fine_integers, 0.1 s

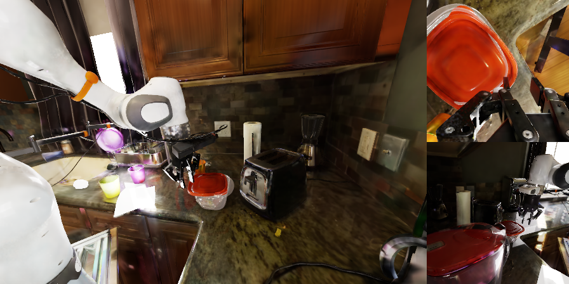R 374 42 140, 9 2 -100, -97 -21 -9, 35. Camera 222 -421 426, 48 83 -29, 85 -52 -7
37428,4215,13970,-23868,19273,-881,3466

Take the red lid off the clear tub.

37711,4101,13945,-23937,19046,-994,3465
